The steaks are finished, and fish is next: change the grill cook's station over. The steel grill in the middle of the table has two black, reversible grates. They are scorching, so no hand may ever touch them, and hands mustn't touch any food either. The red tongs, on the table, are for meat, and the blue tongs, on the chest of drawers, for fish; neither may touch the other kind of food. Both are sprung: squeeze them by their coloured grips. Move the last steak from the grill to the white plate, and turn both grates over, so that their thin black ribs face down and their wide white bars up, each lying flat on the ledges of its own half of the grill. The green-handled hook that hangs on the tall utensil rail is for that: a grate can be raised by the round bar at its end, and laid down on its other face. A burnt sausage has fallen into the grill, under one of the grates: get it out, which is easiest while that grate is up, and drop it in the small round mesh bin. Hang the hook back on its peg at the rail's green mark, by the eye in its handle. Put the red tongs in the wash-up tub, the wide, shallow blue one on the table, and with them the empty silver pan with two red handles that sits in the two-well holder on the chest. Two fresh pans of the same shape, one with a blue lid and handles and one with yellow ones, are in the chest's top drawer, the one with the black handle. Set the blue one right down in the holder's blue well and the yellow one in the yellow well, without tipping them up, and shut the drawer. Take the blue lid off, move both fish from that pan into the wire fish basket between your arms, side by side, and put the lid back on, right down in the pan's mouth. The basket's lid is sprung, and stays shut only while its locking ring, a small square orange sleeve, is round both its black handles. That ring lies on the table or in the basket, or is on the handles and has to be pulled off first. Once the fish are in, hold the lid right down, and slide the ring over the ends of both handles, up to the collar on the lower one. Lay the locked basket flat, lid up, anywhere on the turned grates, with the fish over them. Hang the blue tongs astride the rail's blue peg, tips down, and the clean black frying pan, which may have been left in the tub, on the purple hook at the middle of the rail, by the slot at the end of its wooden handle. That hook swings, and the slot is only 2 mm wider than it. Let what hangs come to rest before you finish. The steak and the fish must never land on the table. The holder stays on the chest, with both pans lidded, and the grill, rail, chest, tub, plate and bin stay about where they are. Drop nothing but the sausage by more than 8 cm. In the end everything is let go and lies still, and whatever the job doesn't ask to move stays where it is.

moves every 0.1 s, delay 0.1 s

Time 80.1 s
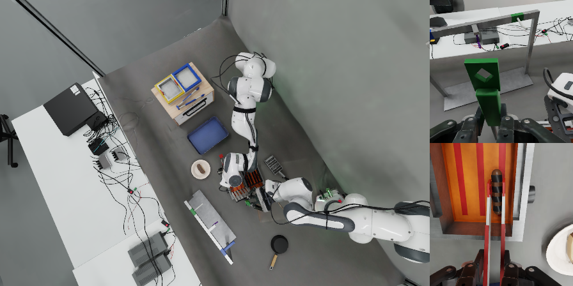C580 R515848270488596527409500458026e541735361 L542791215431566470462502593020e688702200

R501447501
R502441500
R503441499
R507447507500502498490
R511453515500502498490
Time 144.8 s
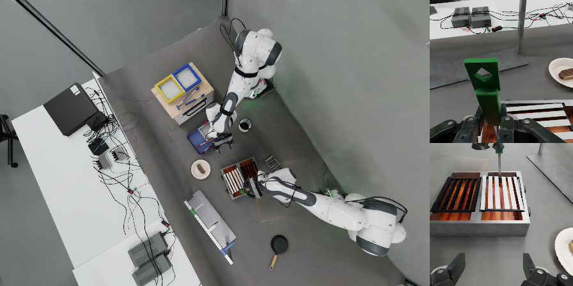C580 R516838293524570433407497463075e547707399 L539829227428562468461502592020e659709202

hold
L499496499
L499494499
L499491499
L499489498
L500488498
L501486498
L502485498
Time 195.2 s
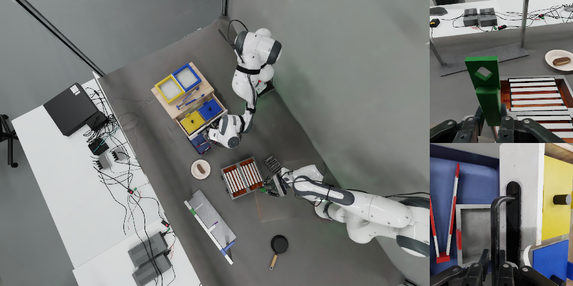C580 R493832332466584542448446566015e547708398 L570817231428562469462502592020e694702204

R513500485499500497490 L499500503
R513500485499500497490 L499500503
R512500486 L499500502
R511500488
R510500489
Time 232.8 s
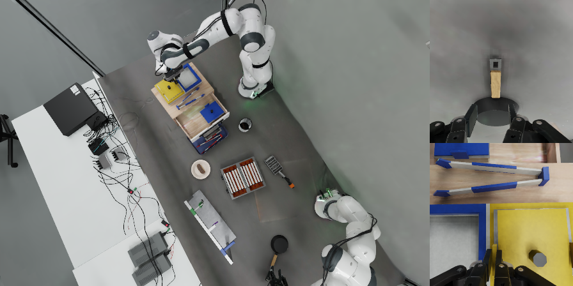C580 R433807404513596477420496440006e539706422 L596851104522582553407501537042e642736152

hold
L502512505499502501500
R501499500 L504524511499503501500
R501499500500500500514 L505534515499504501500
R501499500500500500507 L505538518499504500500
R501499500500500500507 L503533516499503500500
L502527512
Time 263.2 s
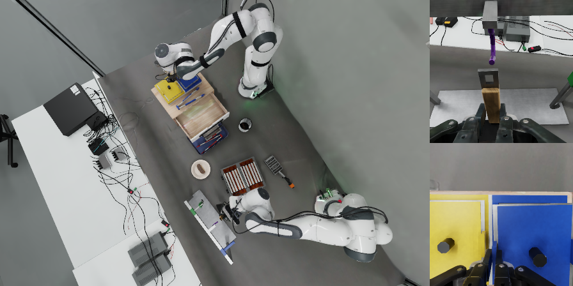C580 R438800405505599510578490562006e551703421 L507817191443569456438498578018e646717194

R500522502494501501493
R501523501494501501493
R502522501493501501493
R503521500494501500493
R503518498495501500493
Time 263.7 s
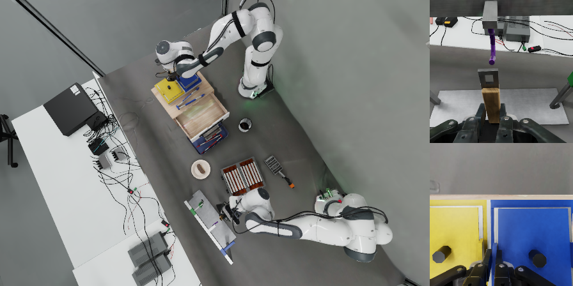C580 R437803408504600506578493562006e551703422 L507817191443569456438498578018e646717194

R504516497496501500493
R504515496497501500493
R504515496497501500494
R504515496497501500494
R504514496497501500494
R504515496497501500494
R504515496497501500494
R503512498
R502510499498501500494
R501507500
R500505502499501501494
R500505502
R499502503
R498500504500501501494
R498500504
R497498505501500501494
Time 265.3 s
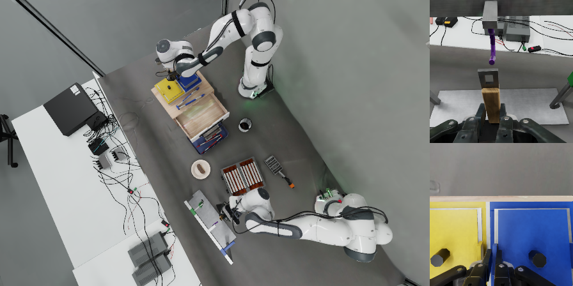C580 R437803408503600505578494562006e550703422 L507817191443569456438498578018e646717194

R496495506
R496495506
R497497505
R498498505
R498499504
R499501503504500502494
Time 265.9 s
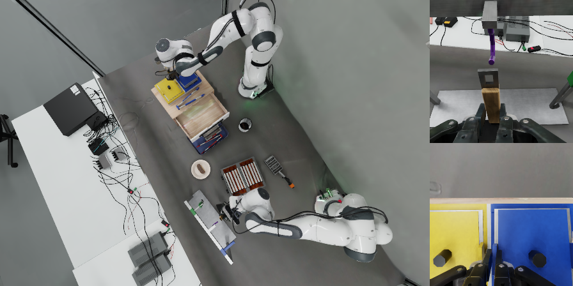C580 R437802409503600506578494562006e551703422 L507817191443569456438498578018e646717194

R500502502505500504494
R500504501507501505494
R501505500508501506494
R502507500508501507494
R502508499508501507494
R503509499507501507494
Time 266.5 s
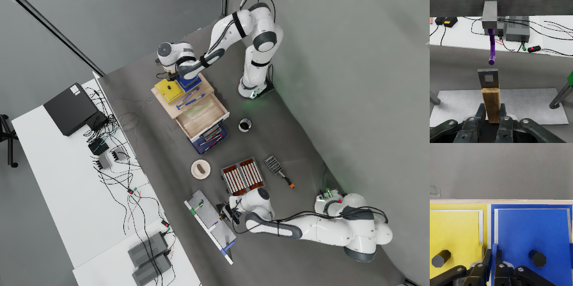C580 R437803408500599513578492562006e552703421 L507817191443569456438498578018e646717194

R503510499507501507494
R503510499506501507494
R503510498506501507494
R503508499504501506494
R502506499503501505494
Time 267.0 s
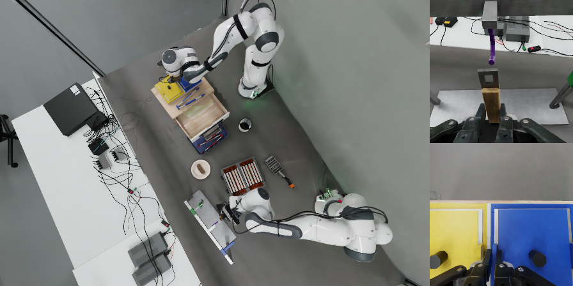C580 R437806408495598519578492562006e553703421 L507817191443569456438498578018e646717194

R502504500502501504494
R501503500502501503494
R501503500502501503494
R501503500502501503494
R501503500502501503494
R501503499502501503494
R501503500501501503494
R502502500
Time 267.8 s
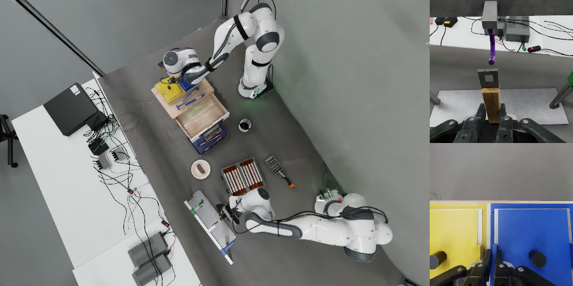C580 R437806408494598520578493562006e554703421 L507817191443569456438498578018e646717194

R502502500
R501502500
R501502500
R501502500
R501502500
R501502500
hold
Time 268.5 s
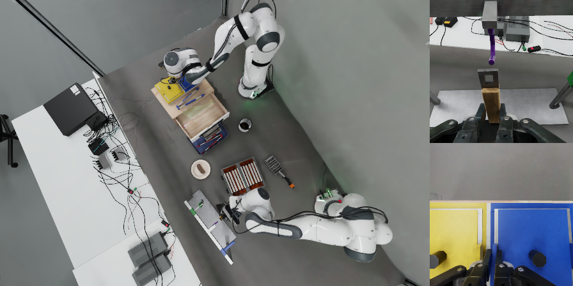C580 R437806408493598520579494561006e554703421 L507817191443569456438498578018e646717194

hold
hold
hold
hold
hold
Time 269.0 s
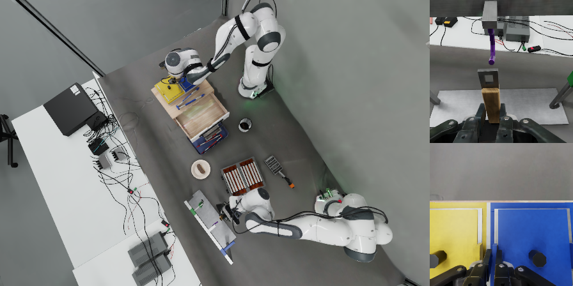C580 R438806407491598520579495561006e555703421 L507817191443569456438498578018e646717194

hold
R501500500 L498499498499500500490
R501499500 L496497496498499500490
R500499500500500500514 L493495494
R500499500500500500507 L491494493497499500490
R500499500500500500507 L492495494497499500490
L494497495497499500490
L495500497497499499490
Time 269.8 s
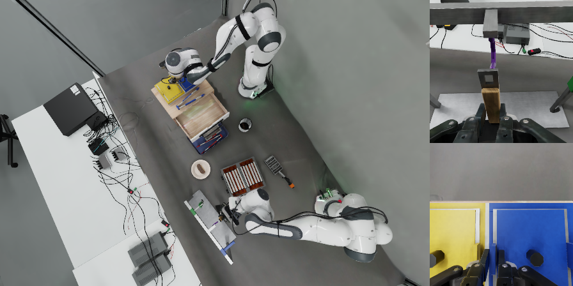C580 R438806408491598520579495561013e556703421 L506815190442569456438498578018e646717194

R499502500 L496500497
R499494500 L496500498
R499487500 L496500498
R499476500 L497500498
R500467500500501499500 L497500498
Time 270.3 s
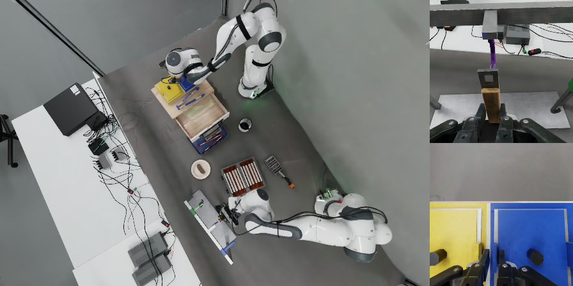C580 R438804408490597520579495561013e557703421 L506815189443569455438499578018e645717194

R503458497500501498486 L497500500
R505453493500500498487 L498500500
R505459490499499498488 L498500501
R513474478 L498500501
R521490467499499498500
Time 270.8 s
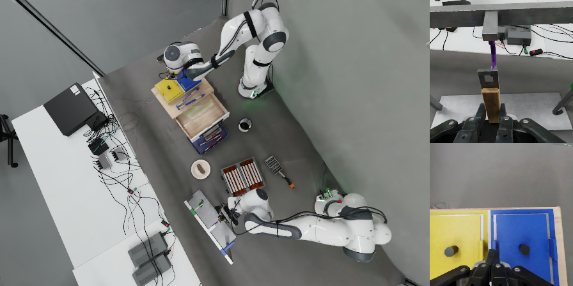C580 R439788407489597523580495560000e562703421 L505815189443568454437500578018e645717194

R526501459
R531507455498500499500
R534510455498500499500
R536511457498500499500
R529508468
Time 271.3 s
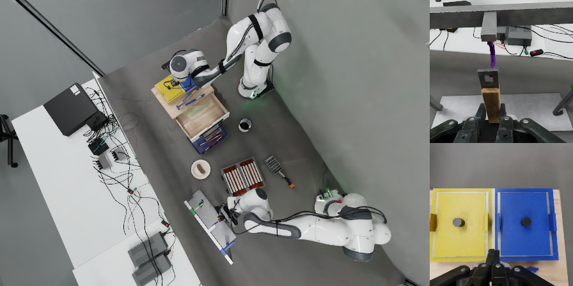C580 R447789393488596525579494561000e566703420 L505815189443568454437501578018e645718195

R530508468498500499500
R530508466
R534510461498500499500
R529508467497500498500
R530508466497500498500
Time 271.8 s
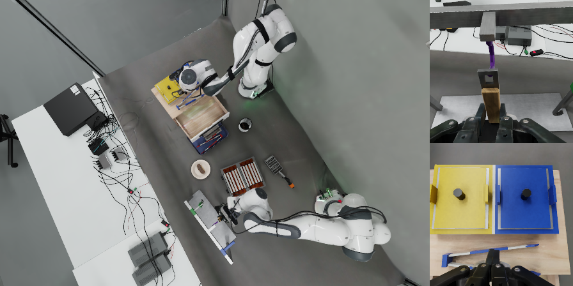C580 R456792382485595527579495561000e571704420 L505815189443568453437501578018e644718195

R531508465497501498500
R535509461497501498500
R530508467497501498500
R532507466498501498500
R533507465498501497500
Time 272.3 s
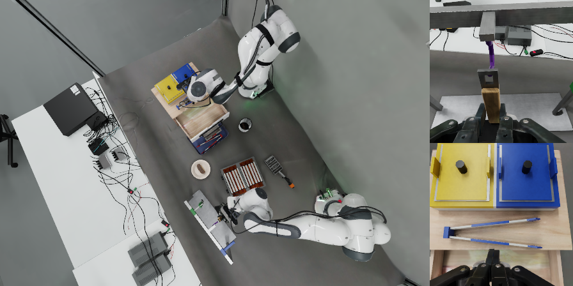C580 R464794371483594528579496561000e573704419 L505815189443568453437501578018e644718195

R536508461498501497500
R530507468497500497500
R530508467497500497500
R531509465498501497500
R534510460498501497500
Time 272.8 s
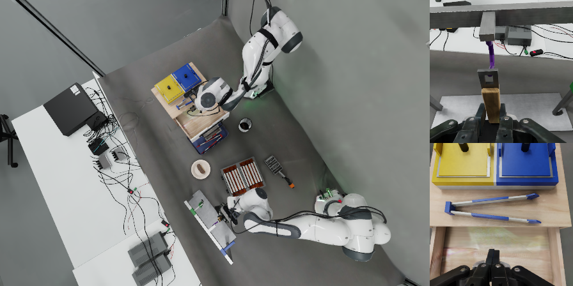C580 R472796360480593530579497562000e574704418 L505815189443568453437501578018e644718195

R530509466498501496500
R530510463498501495500
R530511461498501495500
R533513455498501494500
R527511461498501494500
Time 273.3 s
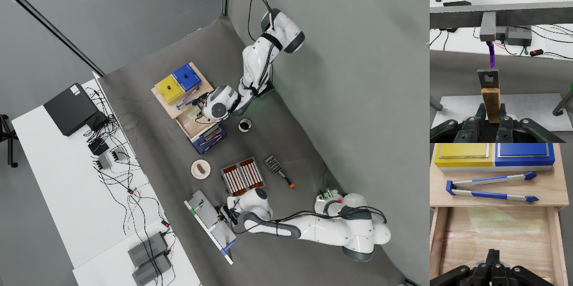C580 R482799350477592531579499562000e575704417 L505815189443568453437501578018e644718195

R528510458498501494500
R528510457499501494500
R531510452499501494500
R526509459499501494500
R525511459500501494500
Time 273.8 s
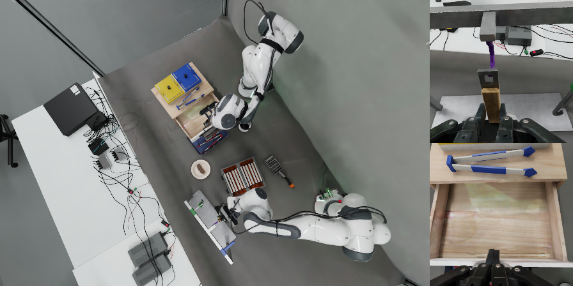C580 R492802337476592531579500562000e571704414 L505815189443568453437501578018e644718195

R524513459501500495500
R523513460501500495500
R520523463501500496500
R516532468501500496500
R510543477501500495500
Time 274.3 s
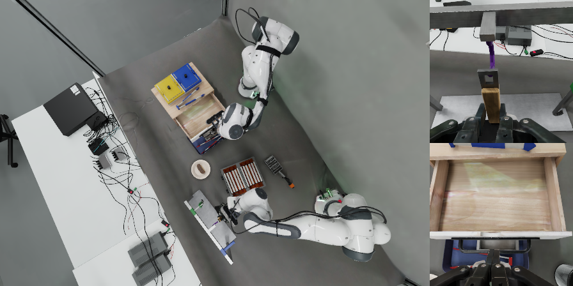C580 R500807328476592531579500561000e564704410 L505815189443568453437501578018e644718195

R506550481500500495500
R503541485500500495500
R503543488500500496500
R503545489499500496500
R504537490499499497500
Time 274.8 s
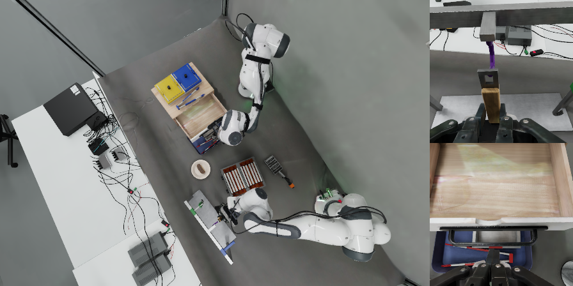C580 R500821325477592532579498561000e554705405 L505815189443568453437501578018e644718195

R503536494500499497500
R501534498
R496525503
R492518509
R486511515
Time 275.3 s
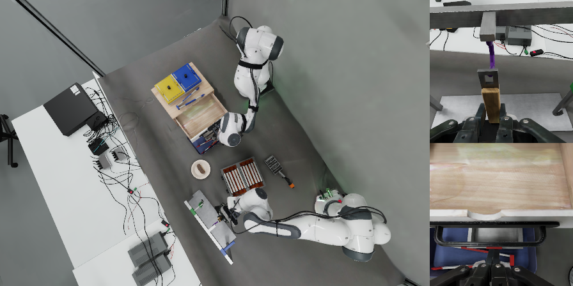C580 R500830326478592532579497561000e548706403 L505815189443568453437501578018e644718195

R481507520
R475505530
R470502539
R474500536
R474498538
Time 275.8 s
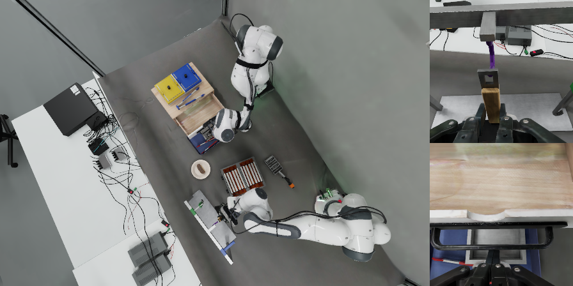C580 R492833334480592532580496560000e549706405 L505815189443568453437501578018e644718195

R475497539
R479497534
R477496536
R475496538
R478496533
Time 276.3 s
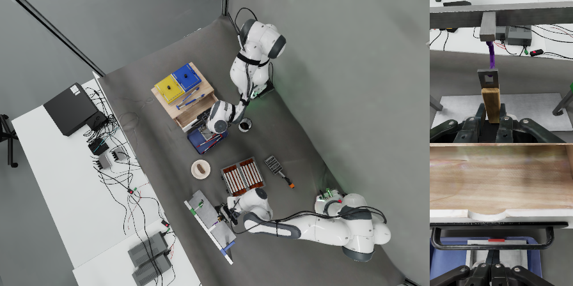C580 R483833346479592533579497561000e552705408 L505815189443568453437501578018e644718195

R477496536
R476496536
R478496533
R479496532
R481497529
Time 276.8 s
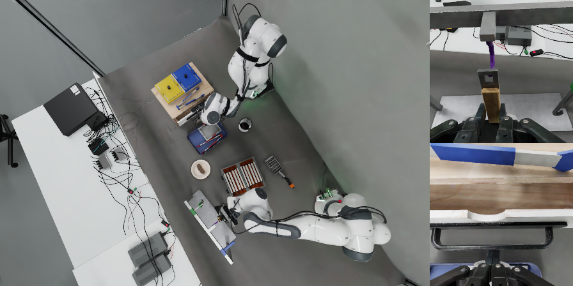C580 R474833357480593532580496560000e554704410 L505815189443568453437501578018e644718195

R485497523
R487497521
R489497519
R489497517
R492497514
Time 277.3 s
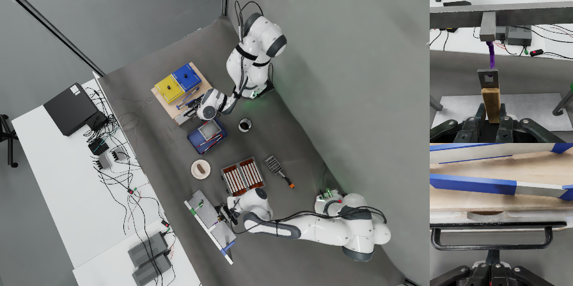C580 R470833363480593532580496560000e555704412 L505815189443568453437501578018e644718195

R492497514
R492497513
R491497514
R490497516
R489497518
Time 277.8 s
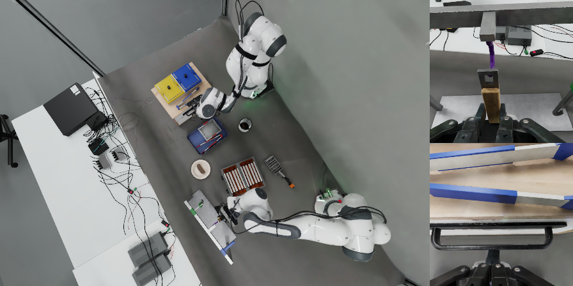C580 R469833364480593532580497560000e555704412 L505815189443568453437501578018e644718195

R489497518
R489497518
R489497518
R489496518
R489496518
R489496518
R489496518
R489496518
R489496518
R489496518
R489497518
R489496518
R489496518
R496497509 L499501499
R502497500 L497502498
R508494492 L496503497
R514492484 L494504496
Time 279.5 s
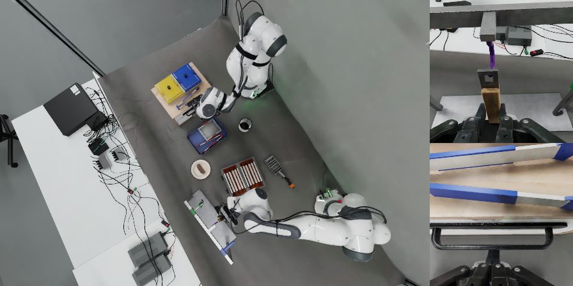C580 R470833364479593531579497561000e556704412 L505815189444568453437501578018e644718194

R514477484 L493505496
R512462487 L492506496
R508452490 L491507497
R508446492 L490507497
R508445493498500497500 L489506498
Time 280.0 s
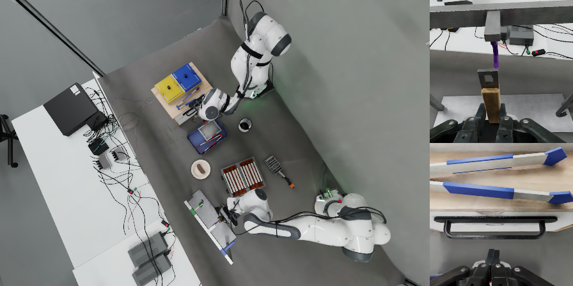C580 R472823361477591533579498561000e562703413 L505816187444568453436501577018e644718194

R509446493498500496500 L487506498
R508448495497500495500 L486505497
R507449497496500494500 L485506497
R506457498496499494500 L486505497
R501464509494499493540 L487505498
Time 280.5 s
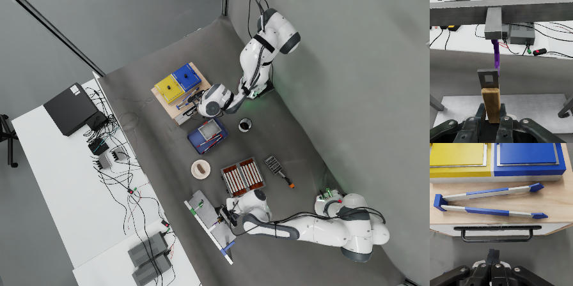C580 R472804361476591534580499560000e572704417 L504817186445569453436501577018e643719194

R498471518493499491540 L488504499
R498479519493499491540 L488503500
R495484524492499491526 L489502500
R493489527491498491513 L489502500
R492492532490498490500 L489502500
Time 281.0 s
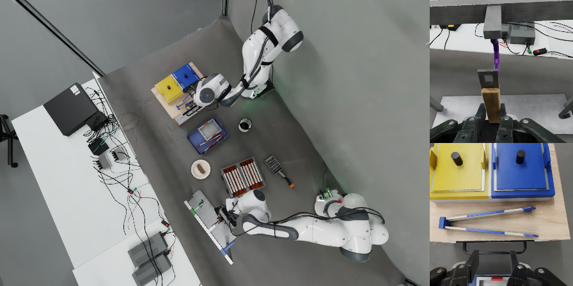C580 R467795371480593530580498560042e576704421 L504818186445569453436501577018e642719194

R491493536490498490500 L489502500
R491494538489499491500 L489502500
R491494537489499491500 L490502499
R491495536489498491500 L493502499
R490494535489498492500 L496501500
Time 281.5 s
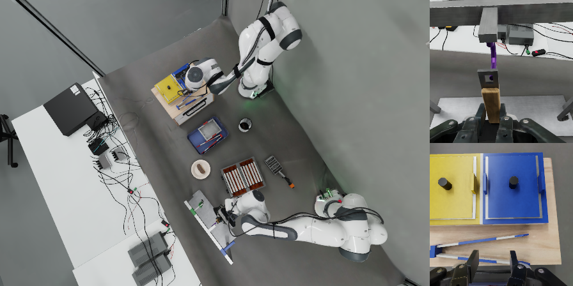C580 R460793388488597522580496560042e576704424 L502818186444569454437501577018e641720193

R489494534489498492500 L498500501
R488493533488498492500 L500498501
R486491533488498492500 L500497501
R485490530489498492500 L501497501
R488492519490498493500 L501497501
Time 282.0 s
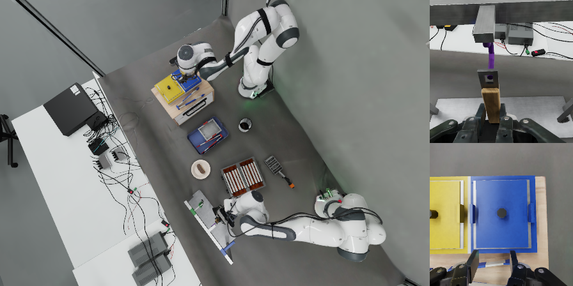C580 R456791405493599514579497561042e576704427 L501819186444569454437500578018e640721193

R488494513491499493500 L501498501
R488497508492498493500 L501498501
R487498507492498493500 L501498501
R487499506493498493500 L501498501
R487500505493499494500 L501498501
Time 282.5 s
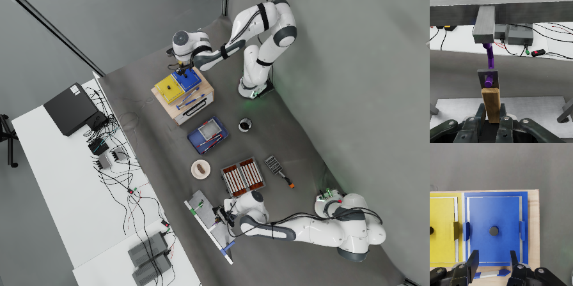C580 R453788413496600509579497561042e574704428 L501819186444569454437500578018e640721193

R488500503493499494500 L501498501
R489501501493498494500 L502498501
R490500500494498494500 L502498501
R490500500494498495500 L502499500
R490500500494498495500 L502499500
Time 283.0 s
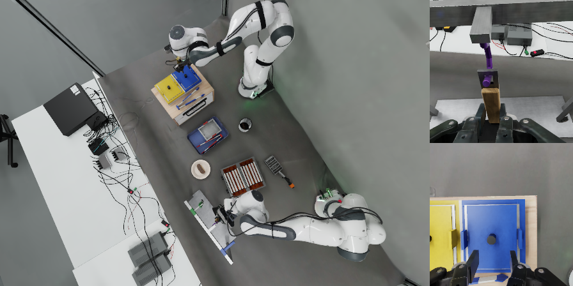C580 R452788417499600507579497561042e572704428 L501819186443568454438501578018e640721193

R491500498494498495500 L502499499
R492501495494498496500 L502499499
R492501493494499496500 L502499499
R493502492494499496500 L502499499
R493502492495499496500 L502499500
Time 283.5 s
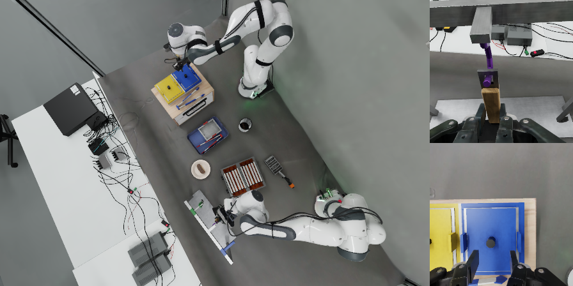C580 R451787418499600506579497561042e571704428 L501819186443568454438501578018e640721193

R493502493495498496500 L502499500
R493502493495498496500 L502499500
R493501493495498496500 L502499500
R493501493495498496500 L502499500
R493501493495499496500 L502499500
R493502493495499496500 L502499499
R493502493495499496500 L502499499
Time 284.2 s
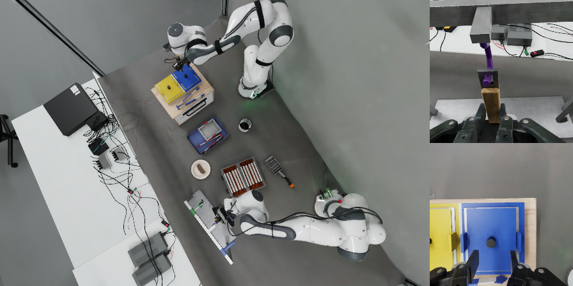C580 R451787418499600506579497561042e570704428 L501818186443568454437501578018e640721194

R493502493495499496500 L502499499
R493502493495499496500 L502499499
R493501493495499496500 L502499499
R493501494496498497500 L502499499
R494501496497499498500 L502499499
R497501497 L502499499
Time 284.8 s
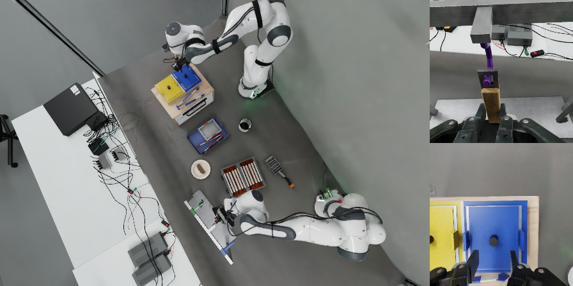C580 R450788417501600503579497561042e568703428 L501818186443568454437501578018e641721194

R499500497 L502499500
R500500497 L502499500
R500499497 L502499500
R500499497 L502499500
R500499497 L502499500
R500500497
R500500497
R499500498
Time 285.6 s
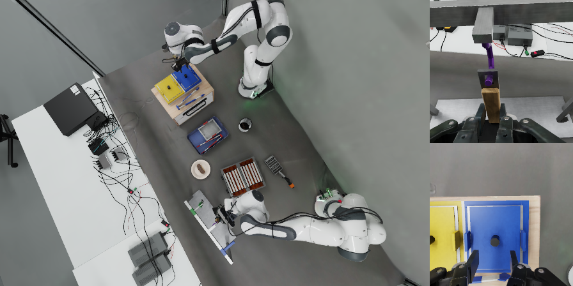C580 R449788417502600503579497561042e567703428 L501818186443568454437501578018e641720194

R499500498
R499500498
R500500498
R499514497 L498501498
R499528498 L496502497500500501490
R499540498 L494502495499500502490
R499548497 L492503494
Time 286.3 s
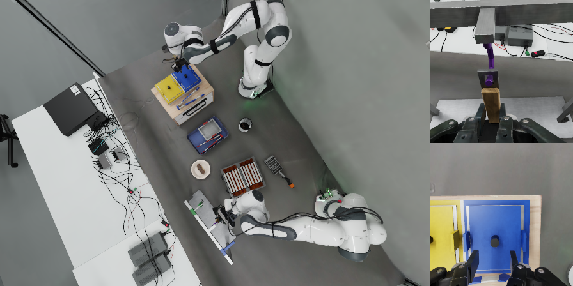C580 R449792417503600502579496562042e566703427 L501818185443567453437501578018e641720194

R500543497 L490504494
R501534497 L488505495499500502490
R501526498 L486504495
R501521498 L483504495
R502515498 L481503494
